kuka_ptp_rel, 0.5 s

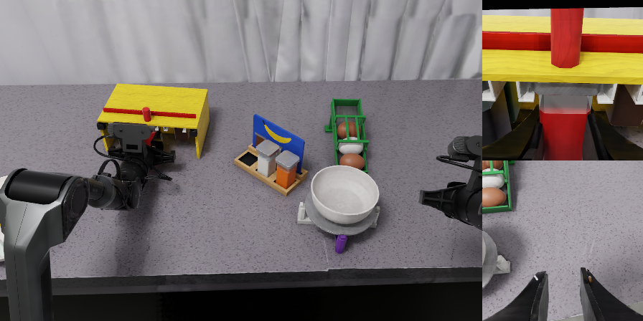R joints -25 45 -50 15 54 -18, 232 -351 186, 73 -14 -66, -18 -98 0, 23. L joints -11 117 -61 -5 -43 3, 544 205 42, 98 -11 -16, -11 -99 0, 32. Camera -251 0 726, 72 0 -69, 0 -100 0

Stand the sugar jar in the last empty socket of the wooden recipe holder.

R: GRIP(23.9)
L: PTP_REL {A1 0.06, A2 -0.25, A3 -0.08, A4 0.13, A5 0.77, A6 0.55}
L: GRIP(47.1)
